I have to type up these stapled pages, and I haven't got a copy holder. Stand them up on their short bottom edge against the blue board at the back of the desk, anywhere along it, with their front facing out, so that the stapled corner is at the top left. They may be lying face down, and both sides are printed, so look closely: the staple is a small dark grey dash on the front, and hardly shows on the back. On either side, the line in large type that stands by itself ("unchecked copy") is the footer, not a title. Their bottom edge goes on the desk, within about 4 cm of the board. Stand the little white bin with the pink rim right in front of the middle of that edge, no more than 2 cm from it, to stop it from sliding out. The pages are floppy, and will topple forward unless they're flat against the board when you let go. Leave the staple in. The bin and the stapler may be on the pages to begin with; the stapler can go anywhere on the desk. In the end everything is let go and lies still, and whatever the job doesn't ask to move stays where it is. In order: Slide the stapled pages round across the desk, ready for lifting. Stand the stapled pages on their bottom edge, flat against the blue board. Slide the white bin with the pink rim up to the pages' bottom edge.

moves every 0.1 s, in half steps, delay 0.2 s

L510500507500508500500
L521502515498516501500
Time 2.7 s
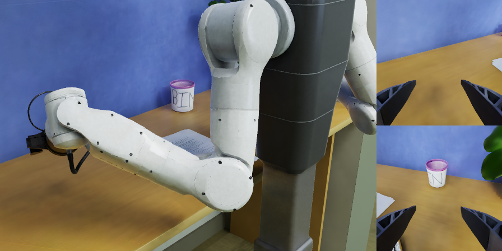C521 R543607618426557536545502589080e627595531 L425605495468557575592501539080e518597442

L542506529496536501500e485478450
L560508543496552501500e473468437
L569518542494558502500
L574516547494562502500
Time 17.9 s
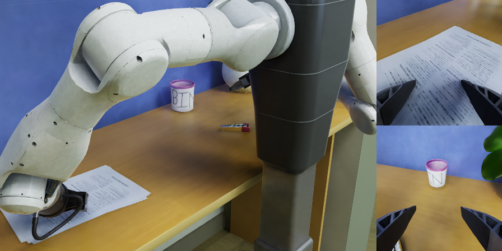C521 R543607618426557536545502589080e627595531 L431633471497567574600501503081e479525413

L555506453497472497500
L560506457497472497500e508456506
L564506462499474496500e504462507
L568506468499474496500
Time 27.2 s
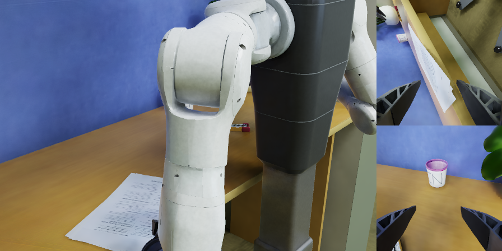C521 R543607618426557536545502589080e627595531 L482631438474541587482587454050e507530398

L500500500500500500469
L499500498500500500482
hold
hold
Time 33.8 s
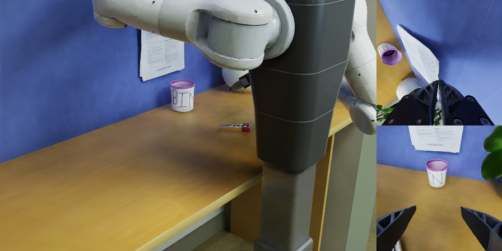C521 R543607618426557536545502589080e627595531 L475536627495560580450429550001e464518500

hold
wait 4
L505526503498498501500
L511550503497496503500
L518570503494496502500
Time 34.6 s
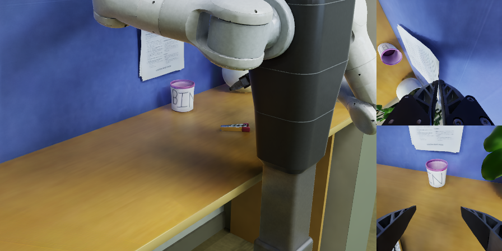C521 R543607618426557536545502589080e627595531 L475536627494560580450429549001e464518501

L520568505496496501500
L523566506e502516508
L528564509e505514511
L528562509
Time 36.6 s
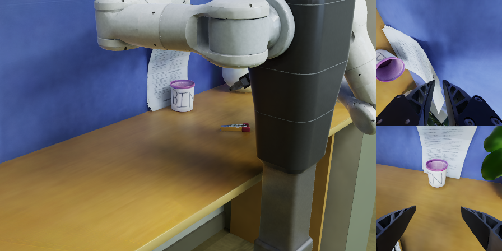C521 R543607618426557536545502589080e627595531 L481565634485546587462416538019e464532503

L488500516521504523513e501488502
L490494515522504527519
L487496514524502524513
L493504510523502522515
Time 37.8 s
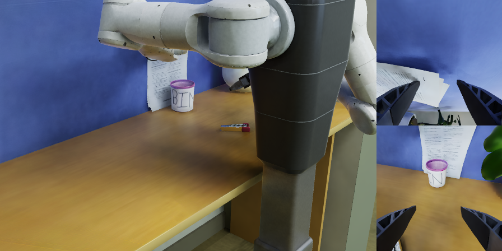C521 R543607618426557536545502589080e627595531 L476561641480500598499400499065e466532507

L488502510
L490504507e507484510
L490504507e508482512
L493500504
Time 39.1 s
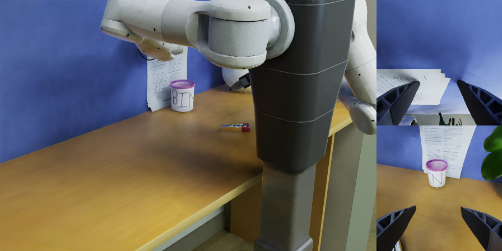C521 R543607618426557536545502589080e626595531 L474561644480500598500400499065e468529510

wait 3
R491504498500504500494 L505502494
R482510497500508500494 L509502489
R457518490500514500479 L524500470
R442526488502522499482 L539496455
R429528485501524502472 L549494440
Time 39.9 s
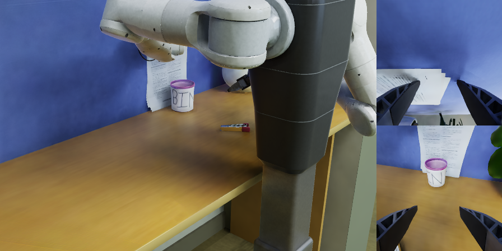C521 R539610618430558541550500586066e622596528 L474561641478499598501400500065e467528507

R427530486499524504480 L554492428
R427532499499520504475 L558492420
R428534511499516502483 L558492420
R433530528499508502481 L555492425e486482467
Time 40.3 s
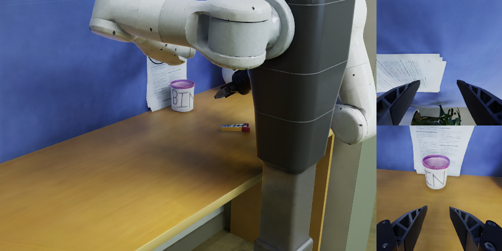C521 R526617616438558553564499577032e608600521 L483560626478499598501400500065e463526500

R436526538499504502488e431514527 L554492428e489482470
R445522547501502502488e437512535 L541494448
R445520545501500502493 L528496467
R463514536501500502492 L514496483
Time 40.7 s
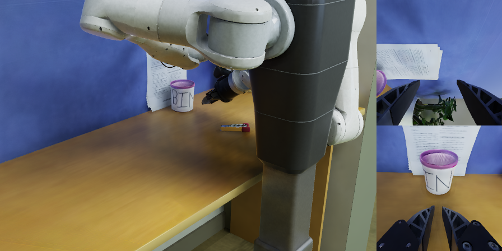C521 R514624623440558555567500574008e596602524 L491559613479500598500400500065e460524494

R474506524 L510498493
R489502514 L508498498
R495498506 L506498498e503490503
L506498498e503490503
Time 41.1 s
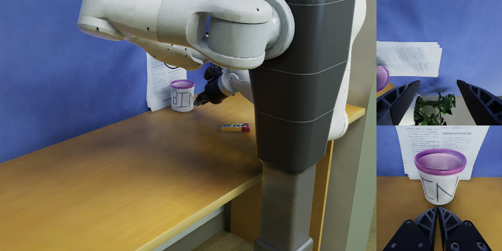C521 R508627628439557555567500574000e590603528 L492559611479500598500400500065e460524493

L510498499
L508500500
hold
hold
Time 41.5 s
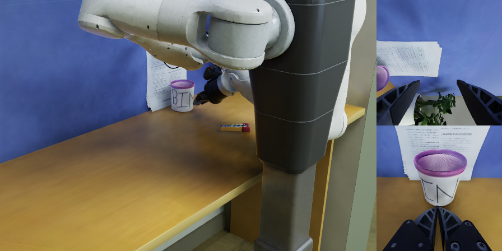C521 R508626628439557555567500574000e590603529 L493559611480500598500400500065e460523493

hold
hold
R491502511
R481504520
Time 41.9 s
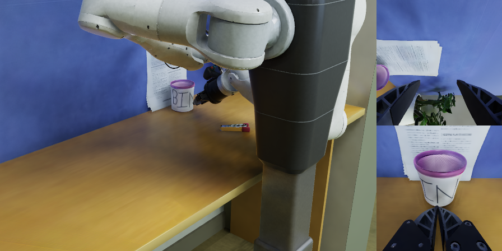C521 R508626628439557555567500574000e589603529 L493559611480499598500400499065e460523494

R479500521
R482496518
R486496515
R489498512
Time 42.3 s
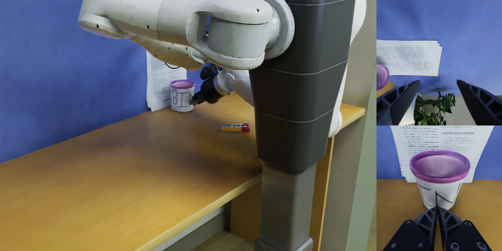C521 R505627632439557555567500574000e587603532 L493559611480500598500400500065e460523494

R490498509
R490498509
R493498506
hold
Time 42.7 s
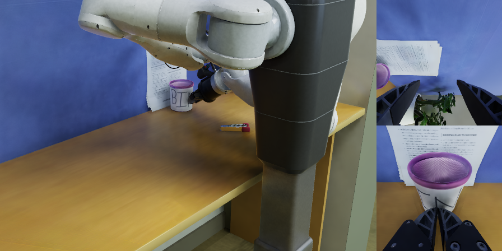C521 R503627634439557555567500574000e585603534 L493559611480500598500400500065e460523494

hold
hold
R512500490
R523498481
R531496470499500498518
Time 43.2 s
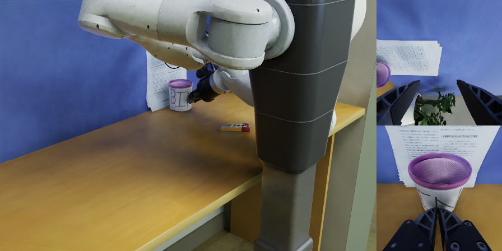C521 R503626634439557555567500574000e586603534 L493559611480500598500400500065e460523494

R533494463499500498518
R534488461498500501540
R538488460498500501533
R536486460498498501540
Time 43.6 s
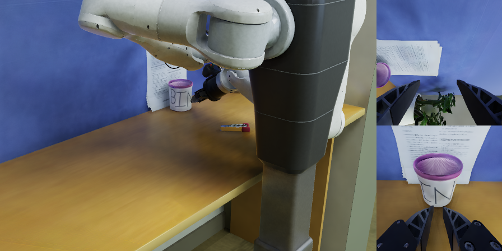C521 R509624628440557556568499574029e590603529 L493559611480500598500400500065e460523494

R536486458498498499534
R522492475499500498521
R509500489500500500507
R502504493
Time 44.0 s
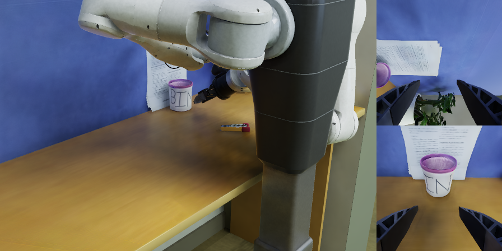C521 R516620622440557556567499574078e595602523 L493559611480500598500400500065e460523494

R501502496
hold
hold
hold
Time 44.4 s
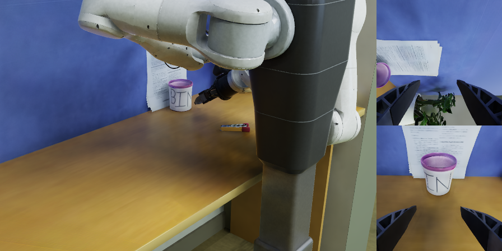C521 R516621622440557556567499574078e596601522 L493559611480500598500400500065e460523494

hold
hold
hold
hold
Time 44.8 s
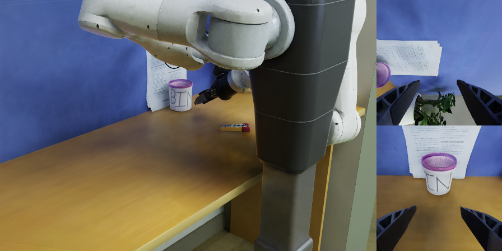C521 R516621621440557555567500574078e596601522 L493559611480500598500400500065e460523494

hold
hold
hold
hold
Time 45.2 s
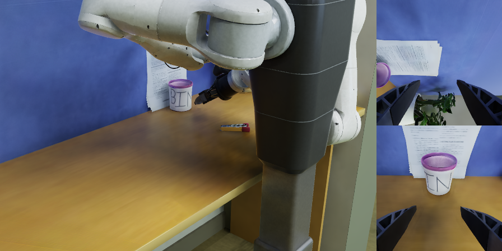C521 R516621621440557555567500574078e596601522 L493559611480500598500400500065e460523494

hold
hold
hold
hold
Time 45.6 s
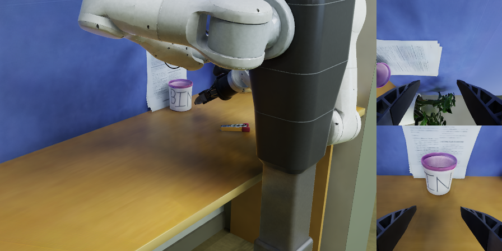C521 R516621621440557555567500574078e596601522 L493559611480500598500400500065e460523494

done
